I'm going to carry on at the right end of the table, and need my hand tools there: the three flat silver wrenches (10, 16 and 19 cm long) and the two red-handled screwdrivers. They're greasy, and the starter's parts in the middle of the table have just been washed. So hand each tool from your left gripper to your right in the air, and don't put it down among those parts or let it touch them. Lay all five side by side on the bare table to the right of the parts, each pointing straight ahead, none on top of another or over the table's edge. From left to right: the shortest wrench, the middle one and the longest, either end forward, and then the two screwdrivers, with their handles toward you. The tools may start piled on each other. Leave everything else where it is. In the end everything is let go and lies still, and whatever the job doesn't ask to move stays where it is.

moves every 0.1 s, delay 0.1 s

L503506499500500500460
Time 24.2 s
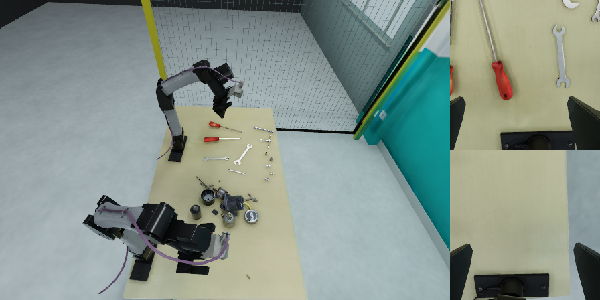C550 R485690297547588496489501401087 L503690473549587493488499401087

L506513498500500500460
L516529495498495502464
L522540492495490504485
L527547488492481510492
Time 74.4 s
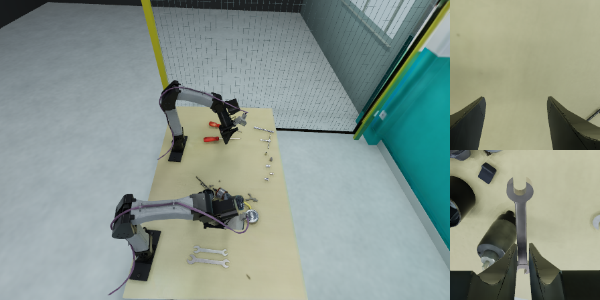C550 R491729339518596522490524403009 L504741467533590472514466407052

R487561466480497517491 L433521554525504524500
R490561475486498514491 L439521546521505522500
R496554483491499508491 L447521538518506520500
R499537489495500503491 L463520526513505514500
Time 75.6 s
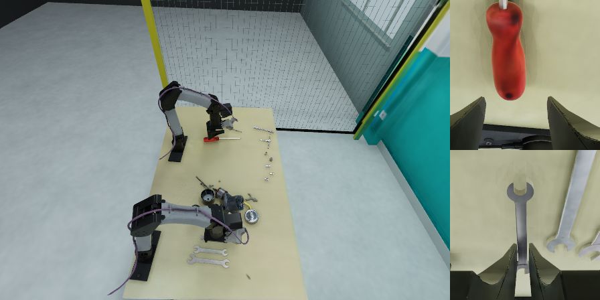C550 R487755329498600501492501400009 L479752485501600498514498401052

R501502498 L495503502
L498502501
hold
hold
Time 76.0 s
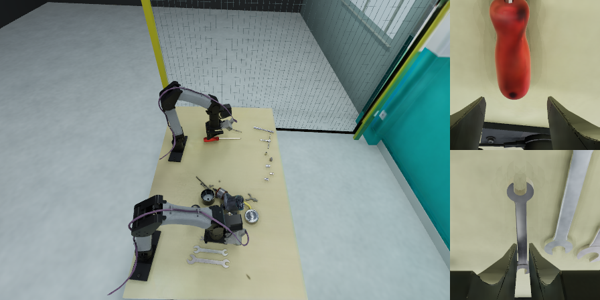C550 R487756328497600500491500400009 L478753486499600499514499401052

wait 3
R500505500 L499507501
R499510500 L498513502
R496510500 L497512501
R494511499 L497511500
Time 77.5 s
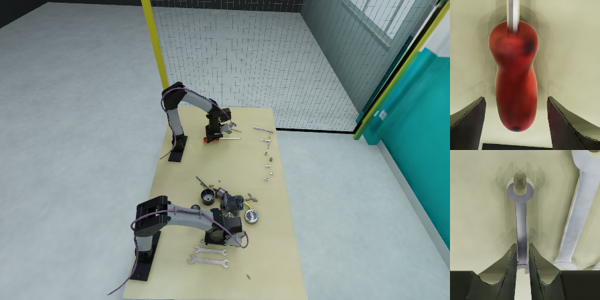C550 R487763328499600501491500400009 L477762487499600499514499401052

R496504500 L499503499
R497502500
R497501500
R497501500
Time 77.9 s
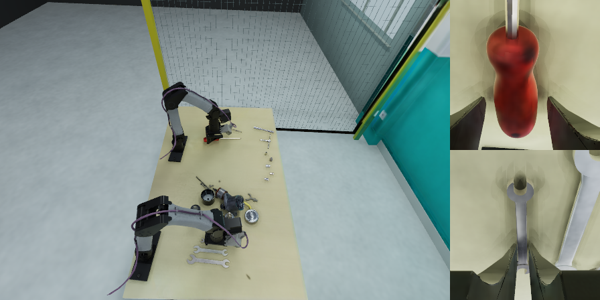C550 R487763328498600500491500400009 L477762486499600499514499401052

R497501500500500500514 L501499500500500500460
R498501500500500500512 L501500500500500500460
R499500500500500500509 L501500500500500500466
L501499500500500500469
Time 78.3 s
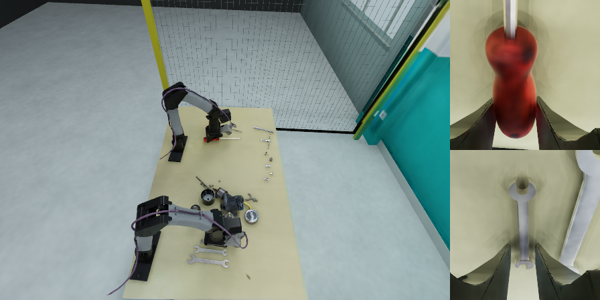C550 R486764329498600501491501400020 L477762486498600499514499401032

L501499500500500500469
L501500500500500500469
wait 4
R499493499 L501491500
R499485499 L501484499
R499464500501501499500 L514466493498499493490
R504444503503501495500 L527451486497498486490
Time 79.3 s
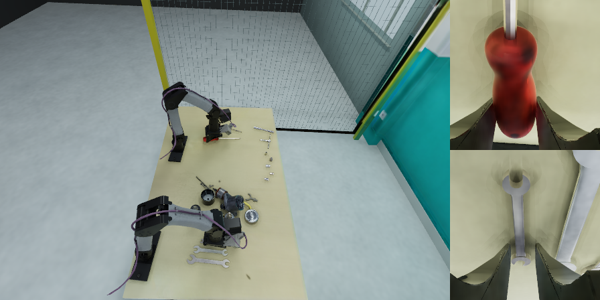C550 R482762327492600499491498400020 L476760486495600498514498401032

R517424512509502486500 L550449474492497475490
R524415519513504480500 L566455460487497469490
R529420530521505477540 L567464446480499470490
R533428539527506475540 L566466440476500471490
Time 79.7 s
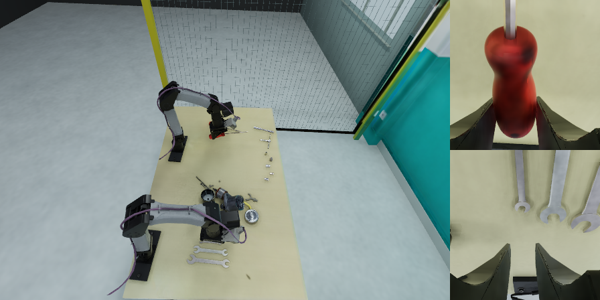C550 R485743329501600503490503401029 L490749480517598493513491401032

R536438546532505476530 L561462434473502472490
R540441550535503476508 L557458430471504474490
R540441552536500476505 L548454425469508477490
R538439552537498477500 L542451422467510479490
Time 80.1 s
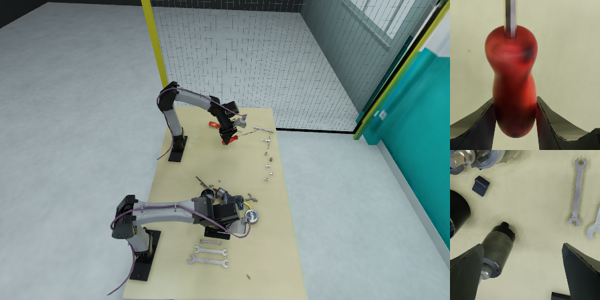C550 R498728341530591530490535407067 L512741460547583470501465406032

R534436551538494477500 L532449420467514482490
R529434549538491478500 L523448418466517485490
R520434547537486480500 L511446417467521487490
R510437545536483481500 L501443418467524489490
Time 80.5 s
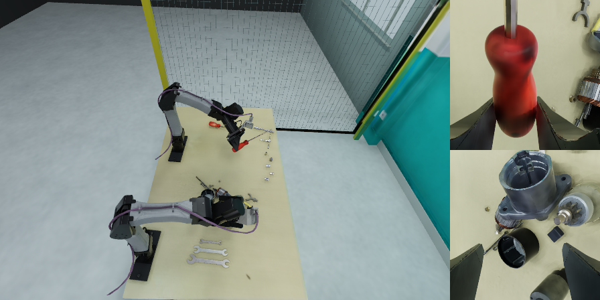C550 R512715352549568555505561421067 L523731440557561445481445419032

R500442542533479483500 L488443420469527491490
R491448538531475485500 L479443423470530492490
R482453534528471485500 L467445427472533494490
R476462531525468486500 L457449431474536496490
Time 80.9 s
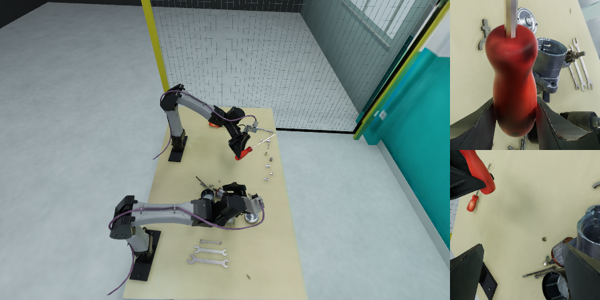C550 R519699364551533579536576446067 L525717416547532418453431446032

R469478527520466489500 L448455439478538497490
R465490525515465491500 L441460445481539498490
R464501527510467495500 L443468456486535499490
R467506528507470497500 L446475464490531500490
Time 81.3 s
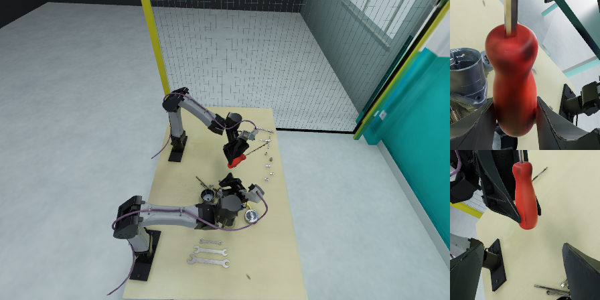C550 R515690371532505595564572474067 L513706396517508402433428482032

R473506527504478500500 L460482475494522501490
R480505523501485504500 L473485481496515501490
R487501514500491503500 L485487489497509500490
R492498509500493501500 L491487494498506499490
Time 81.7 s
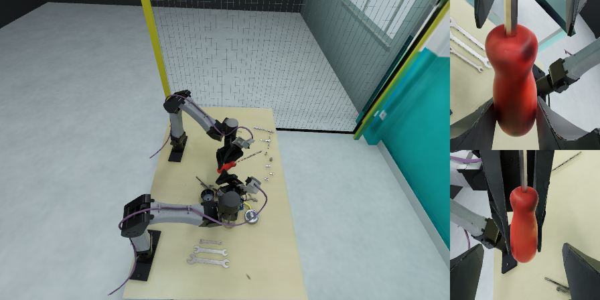C550 R509693379514501599569572490067 L502703387496502400432427501032

R494497505500494501500 L494487497498505499490
R494497505500494501500 L494486498498504498490
R494496505501494500500 L495487498498504498490
R494495504501495499500 L495488498498504497490
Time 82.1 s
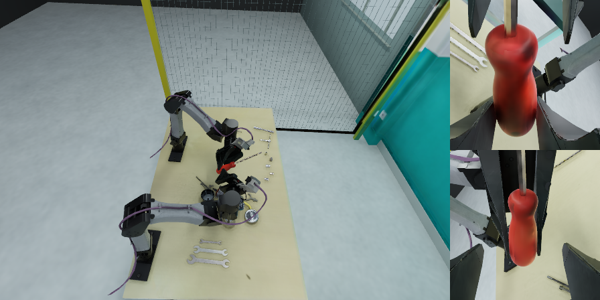C550 R509693379514501599568572490067 L502703386495502400433426502032

R495495504501495499500 L495489498498503498490
R497494502500497499500 L496493499
R499494501 L498496499
R500495500 L499497500
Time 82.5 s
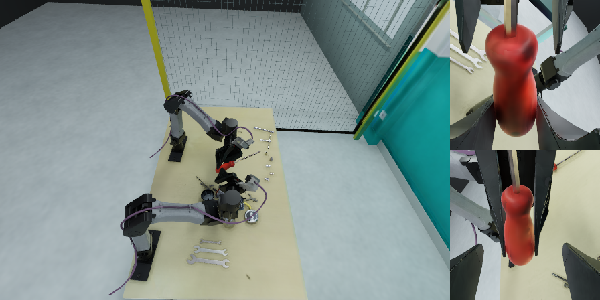C550 R508693380510501600568573493067 L501701386492500400432427505032

R500498500 L500498500
hold
hold
hold
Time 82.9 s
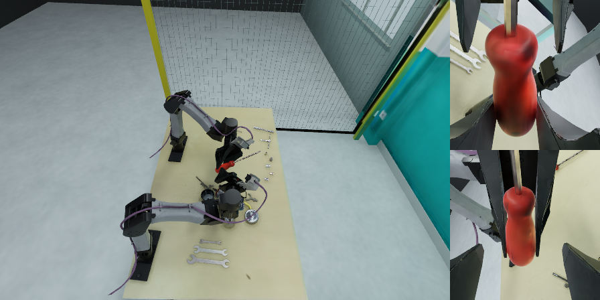C550 R508692380509501600568573493067 L501700386492500400432427505032

R501498508
R501497515499500500500
R502497514
R505500513
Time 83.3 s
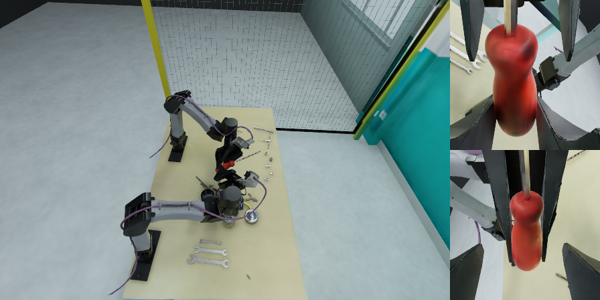C550 R506691383506501600569573495067 L501700386492500400432427506032

R507503511
R507505511
R507504510
R507503509
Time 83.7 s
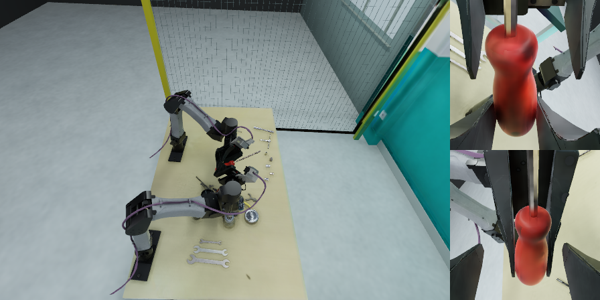C550 R506691388506501600569572495067 L501700386492500400432427506032

R507503506
R507504506
R507504507
R506504507
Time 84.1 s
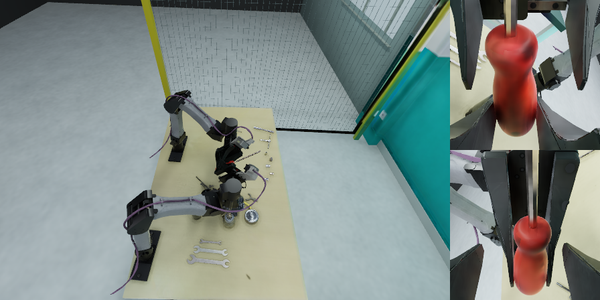C550 R507691390506501600569572495067 L501700386492500400432427506032

R505503504
R506503501
R506503500500502501485
R505503500500502501485
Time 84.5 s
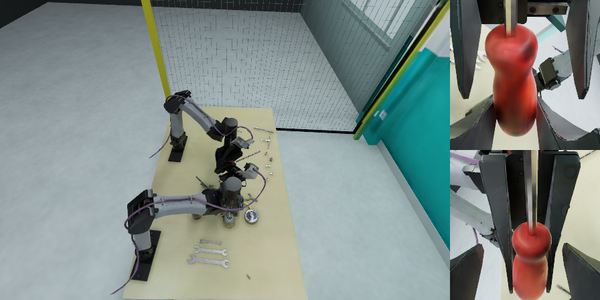C550 R507691391506501600569572495064 L501700386492500400432427506032

R505504500499502502490
R504503500
R503501500
R502500500
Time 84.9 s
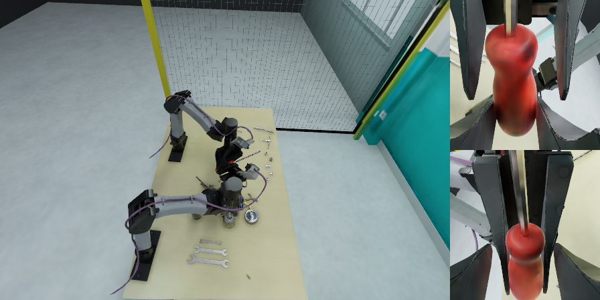C550 R508691391507502600568573493052 L501700386492500400432427506032

R501500500500500499460
R501500500500500500460
R500501500500500500466
R499500500500499500474
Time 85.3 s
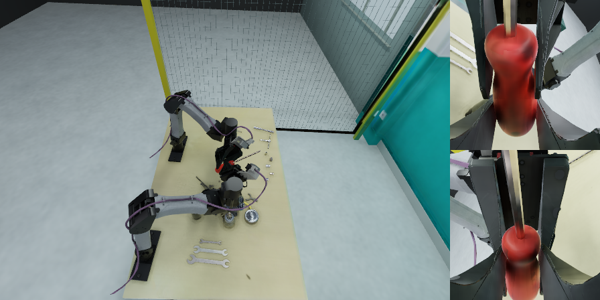C550 R509691391508502600568573493027 L501700386492500400432427506032

R499500499500499500474
R499500499500499500474
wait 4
L500500500501500500516
L499500500501500500516
L500500500500500499514
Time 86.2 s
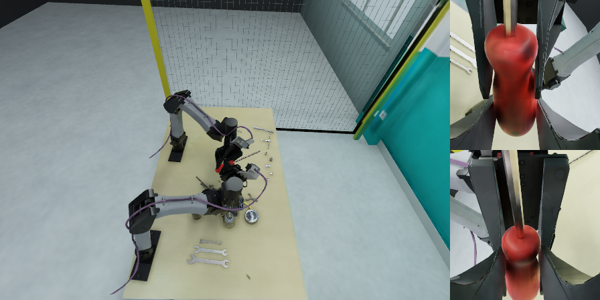C550 R509692391508502600568573493027 L500700386492500400432427505039

hold
R499498500 L501502499
R499498500 L501502499
R499498500 L501502499
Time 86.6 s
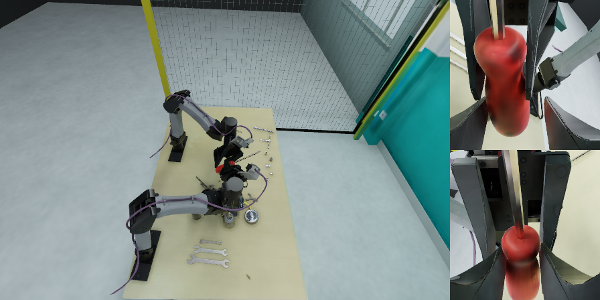C550 R509692391508502600568573493027 L500699386492500400431428506047

R499497494 L504503507501499500518
R499496487500501499490 L506503514501499500518
R505495473499508499490 L523507528503491499510
R512493459497515499490 L538511541504484498500
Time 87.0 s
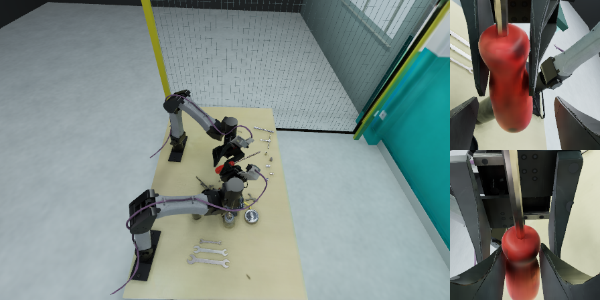C550 R510693389509503600567574492027 L502701388495502400431427503064

R517497450493522499490 L552516550507477496500
R521501448490527499490 L558520553509473494500
R522511448487528498490 L559523557512471492488
R523520448485529499490 L560523560515470490488
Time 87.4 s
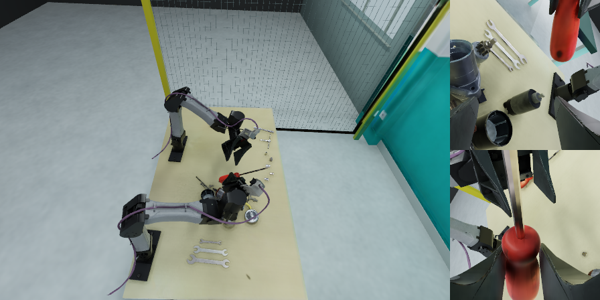C550 R516693372532514594557576470027 L518708406521512403436427478060

R519528446482528501490 L555523565518471490493
R515532445480526503490 L551524569521473490500
R509534444479524504490 L543527575524475492500
R504534443478522504490 L537529578526477493500
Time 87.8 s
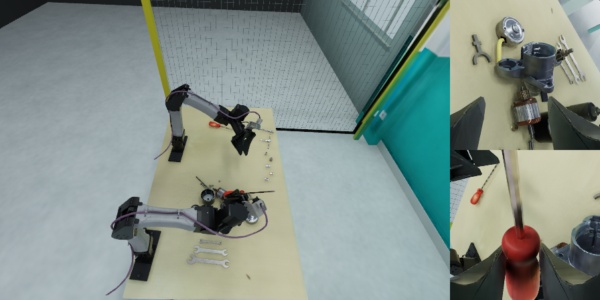C550 R521704356552535578538572443027 L532718427547530417446436446053

R496535443477520505490 L528531581527479496500
R490537443476518507490 L520533583528481499500
R484538444475515509490 L510534585529484502500
R479538444475513511490 L503534587530486504500
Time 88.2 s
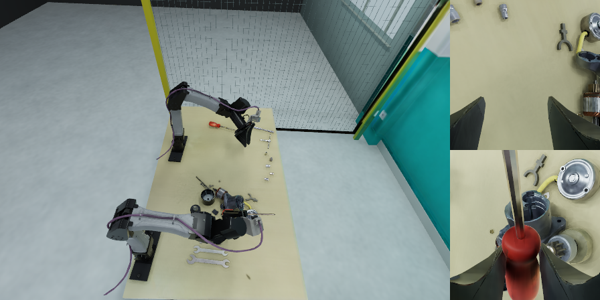C550 R519715341558555560520562424027 L536727449560548437460450423053

R474537445476511512490 L493535586530489508500
R469536446476509513490 L485535585530491511500
R463534448476507515490 L475533583529493513500
R459534450477505516490 L468531582528496515500
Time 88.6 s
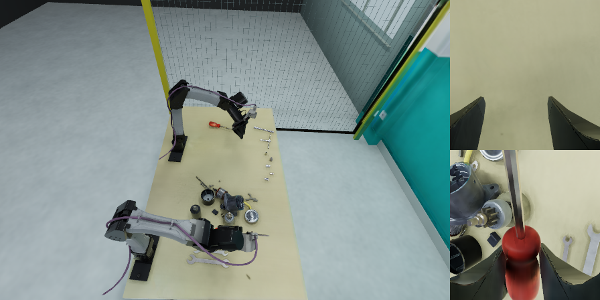C550 R510727325551576539500545411027 L530736474560570461475470408053

R456532452478503517490 L459527578526499518500
R452531453478501519490 L453525575525501521500
R449530456480499521490 L446520570522504523500
R447530457481498522490 L441517567521506525500
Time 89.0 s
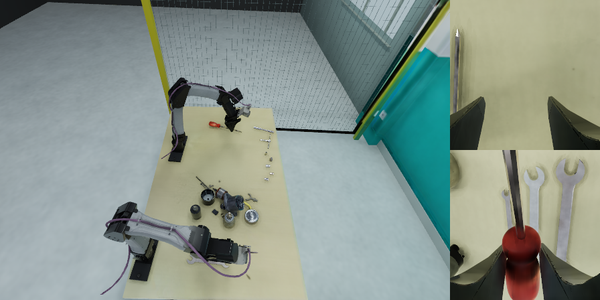C550 R497736311534592521490526404027 L515743496543589482482489402053

R446534460483497523490 L437515561517508526500
R446537464484495525490 L434513556515510527500
R454541472488495522490 L441515546511510525500
R463543479491496519490 L448516537508510522500
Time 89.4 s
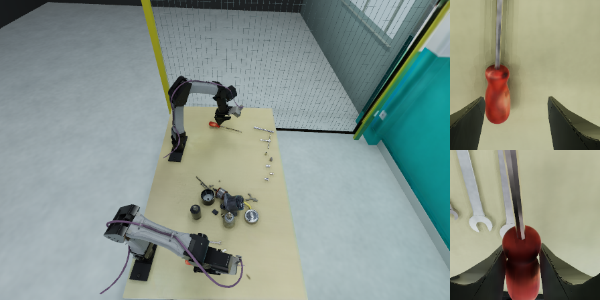C550 R481746300509599506489507401027 L492747515514599496477500403053

R475535486494497512490 L466519524504508516500
R484527491496498508490 L476522513501505512500
R488516495497499505490 L484520503498503508500
R488511496498500504490 L486516499497500507500
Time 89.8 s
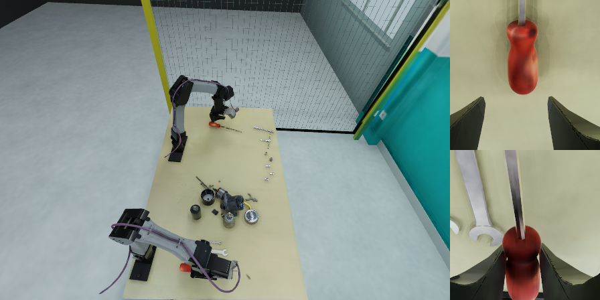C550 R478754298502600503491503400027 L486749521503600501470502405053

R488509497498500504490 L490512499498499505500
R489508497499500504490 L491512499498498504500
R490507498499501504490 L491512499497498504500
R490507498499501503490 L490512498497498504500
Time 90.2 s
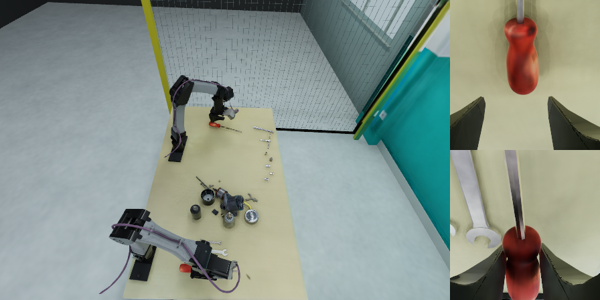C550 R477754297501600503492503400027 L485751521502600501468501405053

R491507498499501503490 L492510498497498504500
R494504498 L495505498
R498501499 L498502499
hold
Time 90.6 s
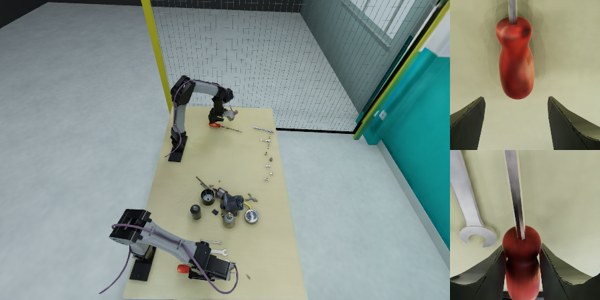C550 R475756297498600502491502400027 L483753521499600499469498405053

hold
hold
R501506500 L498507500
R503510500 L496513502
R502509500 L496513502
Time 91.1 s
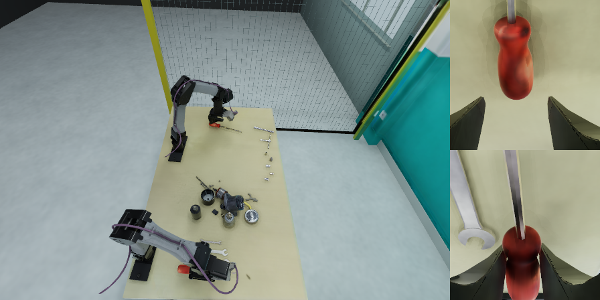C550 R475757296499600501491501400027 L483755521498600498470498405053

R500508501 L498512501500499500500
R500508501 L501510501
R500508501 L501510501
R500507501 L501510500
